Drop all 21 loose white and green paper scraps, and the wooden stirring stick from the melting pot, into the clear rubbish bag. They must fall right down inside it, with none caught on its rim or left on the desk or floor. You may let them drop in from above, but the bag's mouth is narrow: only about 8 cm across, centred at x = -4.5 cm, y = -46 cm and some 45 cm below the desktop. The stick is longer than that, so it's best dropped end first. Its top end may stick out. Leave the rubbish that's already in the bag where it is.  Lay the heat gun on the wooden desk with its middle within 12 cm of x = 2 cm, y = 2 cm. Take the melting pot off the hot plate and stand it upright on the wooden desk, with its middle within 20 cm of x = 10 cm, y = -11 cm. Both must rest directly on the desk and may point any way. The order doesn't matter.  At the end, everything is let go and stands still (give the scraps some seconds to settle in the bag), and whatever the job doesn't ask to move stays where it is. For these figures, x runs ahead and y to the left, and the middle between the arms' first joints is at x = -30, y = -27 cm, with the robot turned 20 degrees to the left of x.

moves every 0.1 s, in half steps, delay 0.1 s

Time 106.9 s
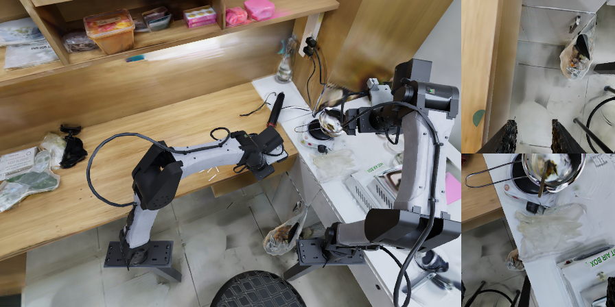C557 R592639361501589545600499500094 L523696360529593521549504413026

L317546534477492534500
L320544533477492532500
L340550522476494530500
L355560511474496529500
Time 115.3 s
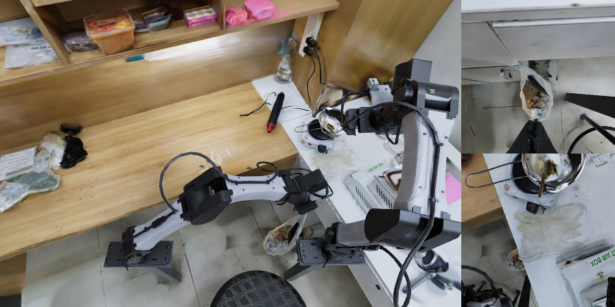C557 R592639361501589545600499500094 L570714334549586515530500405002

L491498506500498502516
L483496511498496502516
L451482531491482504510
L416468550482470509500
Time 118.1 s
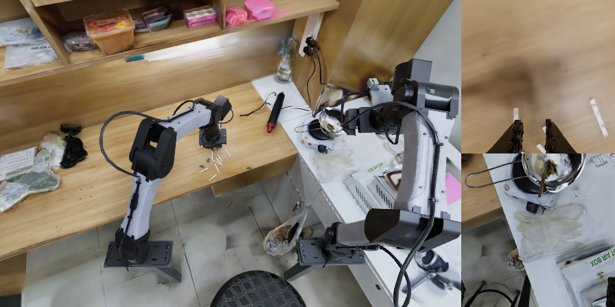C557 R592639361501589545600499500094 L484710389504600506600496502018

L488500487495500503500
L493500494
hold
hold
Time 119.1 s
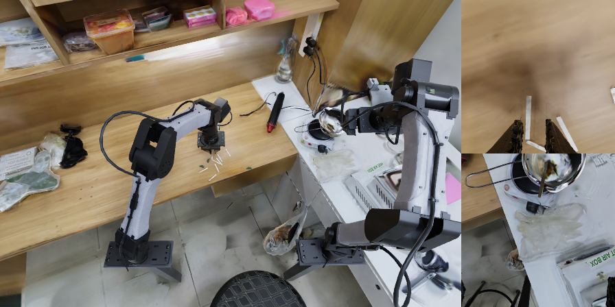C557 R592639361501589545600499500094 L482711387502600503600498502018

L503494505
L503494505
L503494505
L503494505
L503494505
L503494505
L501494504
L502494502
L502494502
L502494502
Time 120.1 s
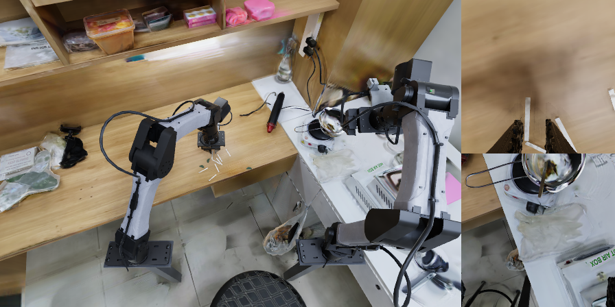C557 R592639361501589545600499500094 L482711387502600504600498502018

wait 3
L498502500498504502500
L495504497498506502500
L493514496495506503500
L493524493493504505500
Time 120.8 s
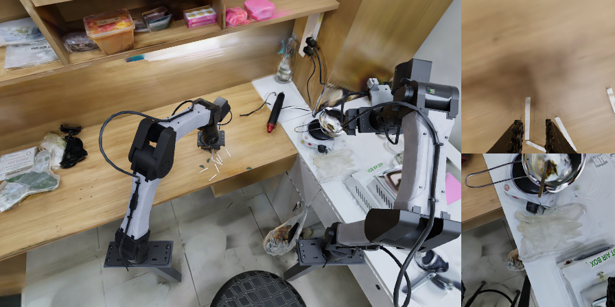C557 R592639361501589545600499500094 L482710387502600504600498501018

L494530491493502505500
L494534489491502506500
L494534489491502506500
L494534489491502504500
L494534489491502504500
L494534489491502504500
L496534489491500504500
L496534489491500504500
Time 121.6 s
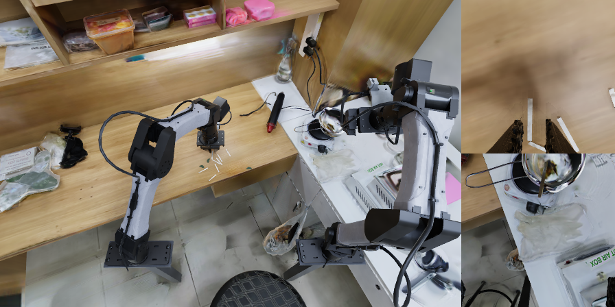C557 R592639361501589545600499500094 L482710387502600504600498500018

L496532489491500504500
L496530491491500504500
L496522491493500503500
L499510494
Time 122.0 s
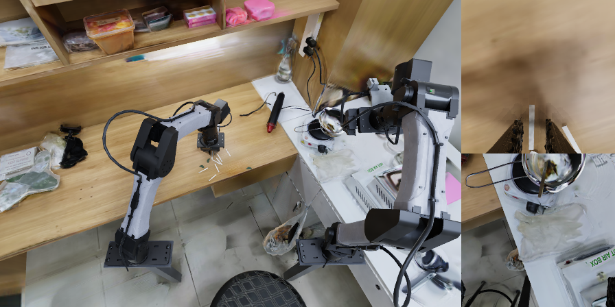C557 R592639361501589545600499500094 L481714386500600501600500500018

L499502496
hold
L499502496498500502482
L499502496498500502482
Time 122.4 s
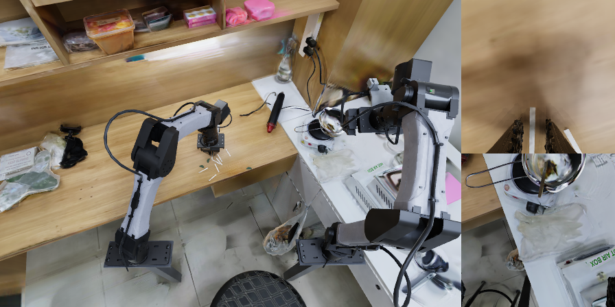C557 R592639361501589545600499500094 L481714386500600501600500500005

L501502496498500500495
L501502496
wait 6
L500492498500500500508
L498484498502500498500
L519452488509508494500
L538418475517516487500
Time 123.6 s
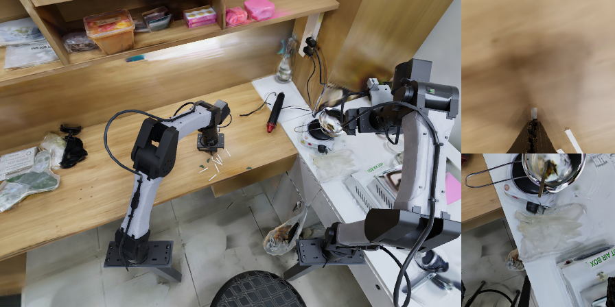C557 R592639361501589545600499500094 L481714386500600501600500500002

L588412447520536480500
L643406429526556471500
L688416418530570465500
L702430413528574463500
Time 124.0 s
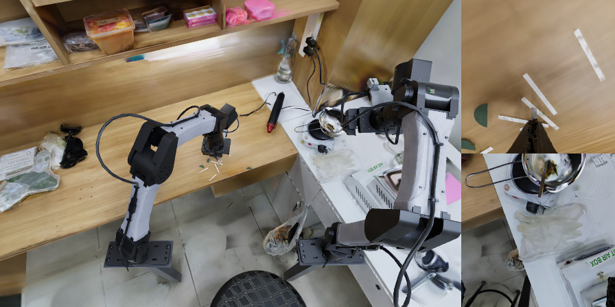C557 R592639361501589545600499500094 L495708374505600504597496477002

L697440416528574463500
L692442421530572461500
L693456423532570462500
L702468423535570460500
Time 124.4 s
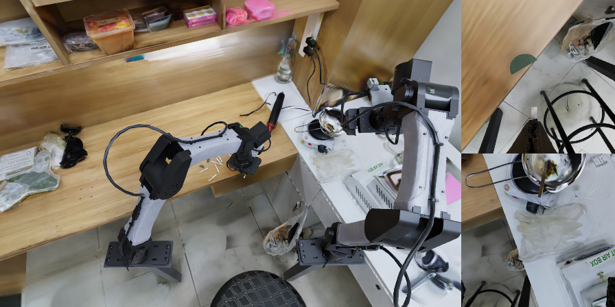C557 R592639361501589545600499500094 L518707359516598507583490446002

L707490424537570461500
L707508426536568463500
L693512433538564465500
L685502442538558463500
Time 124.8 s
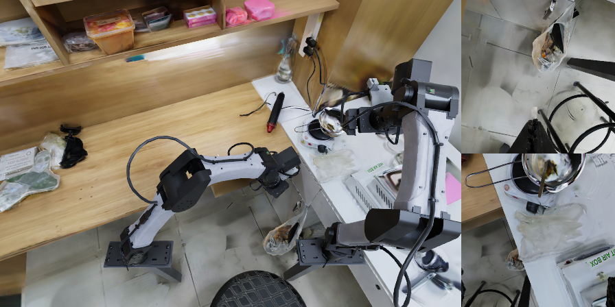C557 R592639361501589545600499500094 L547714340531595509553491416002

L657484461536546464500
L633470476533536466500
L599460496526522471500
L576454507522512474500
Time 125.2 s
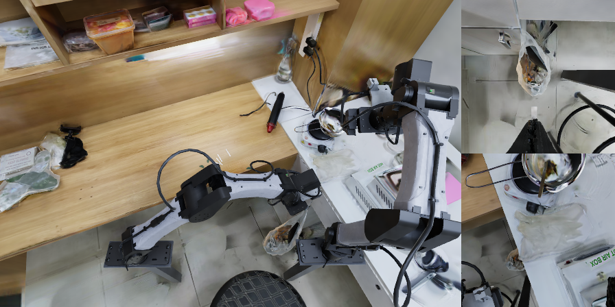C557 R592639361501589545600499500094 L562719333539592510534495406002

L557452512517506479500
L551452510514502480500
L547454508512502480500
L544456507510502482500
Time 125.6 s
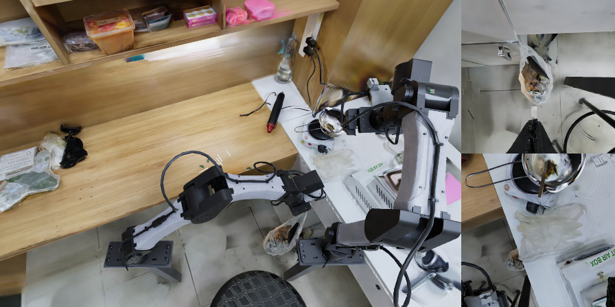C557 R592639361501589545600499500094 L565719333541590512531498405002

L544458505510502482500
L544458505510502482500
L540462504509502484500
L528472502507500487500
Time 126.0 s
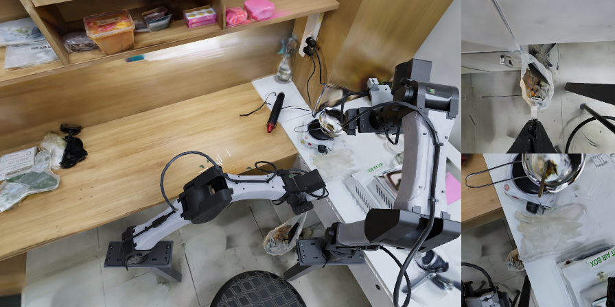C557 R592639361501589545600499500094 L569716334546588514530499405002

L514484501504500493500
L504492503
L499496504
L498496502
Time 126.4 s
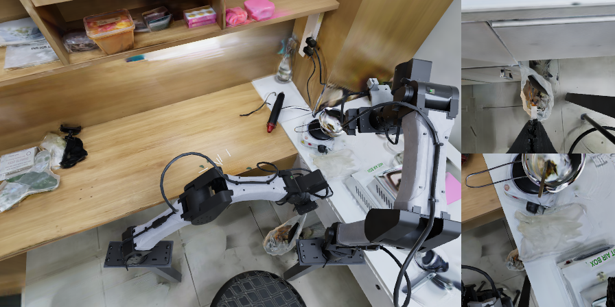C557 R592639361501589545600499500094 L571714334549586515530500404002

L498498502
L496498501
L496498501
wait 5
L489496504498498502523
L484494507498496502523
L450478523493490505513
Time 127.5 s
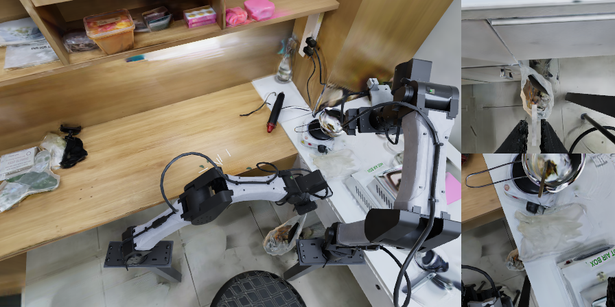C557 R592639361501589545600499500094 L570715333548587515530500404024

L421456539488482508500
L382426570486472509500
L358404587482464509500
L335410589479458512500
